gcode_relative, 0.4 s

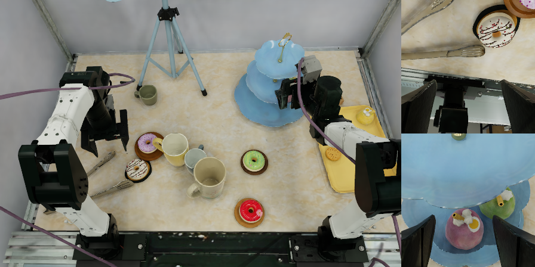R 456 -224 154, 90 33 -29, 34 -94 -3, 69. L 249 308 144, -5 0 -100, 22 -98 -1, 79. Camera -172 9 979, 49 4 -87, 1 -100 -4

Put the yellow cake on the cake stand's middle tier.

T1 G91 G1 X-36.3 Y-14.3 Z10.8 A-0.2 B0.3 C-0.6 S66.0
T2 G91 G1 X0.0 Y0.0 Z0.0 A0.0 B0.0 C0.0 S79.7
